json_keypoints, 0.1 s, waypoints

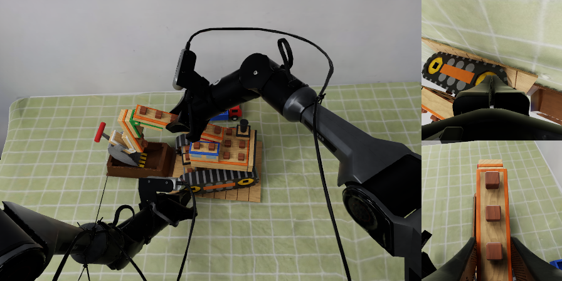R 394 105 197, 8 76 -64, 99 -11 -1, 31. L 290 95 41, 67 -46 -58, 26 88 -41, 0. Camera 13 -3 711, 54 5 -84, 1 -100 -5
{"right": {"points": [384.6, 13.5, 273.7, 368.6, 107.8, 196.7, 419.6, 102.2, 196.4]}, "left": {"points": [210.0, 150.5, 110.8, 292.6, 103.6, 36.7, 287.4, 86.0, 44.8]}}

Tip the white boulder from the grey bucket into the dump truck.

{"right": {"points": [383.3, 14.0, 275.3, 369.4, 108.5, 199.0, 416.2, 103.3, 198.6]}, "left": {"points": [219.0, 157.9, 110.7, 303.4, 113.6, 37.2, 298.8, 95.9, 45.3]}}
